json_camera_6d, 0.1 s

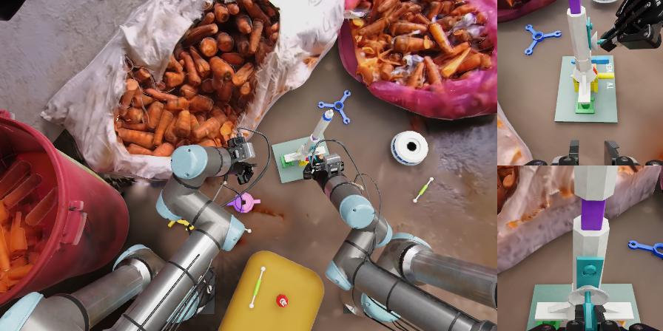R 215 -18 1132, -18 -45 88, 97 -22 9, 11. L 7 -13 1055, 48 -1 88, 28 95 -14, 26. Camera 1265, 0 -24 -97
{"right": {"position": [0.215, -0.018, 1.132], "rotation": [-0.158, -0.865, -0.476, 0.971, -0.224, 0.086], "gripper": 0.011}, "left": {"position": [0.007, -0.013, 1.055], "rotation": [0.835, -0.308, -0.457, 0.276, 0.951, -0.138], "gripper": 0.026}}

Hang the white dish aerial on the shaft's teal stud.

{"right": {"position": [0.215, -0.017, 1.135], "rotation": [-0.161, -0.867, -0.472, 0.971, -0.226, 0.083], "gripper": 0.000}, "left": {"position": [0.007, -0.014, 1.055], "rotation": [0.835, -0.308, -0.457, 0.276, 0.951, -0.137], "gripper": 0.026}}
